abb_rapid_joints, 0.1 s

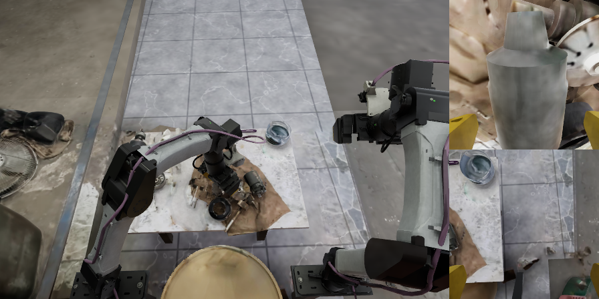R joints -14 78 98 -82 -6 -11, 279 -362 313, 47 -2 -88, -3 -100 0, 94. L joints -44 128 106 -69 10 2, 286 -7 58, -14 -11 -98, -70 -69 18, 80. Camera -122 -24 846, 57 0 -82, -3 -100 -2
T_ROB_R: MoveAbsJ [-13.7,77.9,97.8,-82.4,-5.7,-10.9], vmax, fine, tool0;
T_ROB_R: g_MoveTo 94.4;
T_ROB_L: MoveAbsJ [-43.8,128.1,105.6,-69.1,10.0,2.0], vmax, fine, tool0;
T_ROB_L: g_MoveTo 79.9;

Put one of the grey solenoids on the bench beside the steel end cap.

T_ROB_L: MoveAbsJ [-44.1,128.1,102.7,-65.0,9.6,0.6], vmax, fine, tool0;
T_ROB_L: g_MoveTo 79.2;
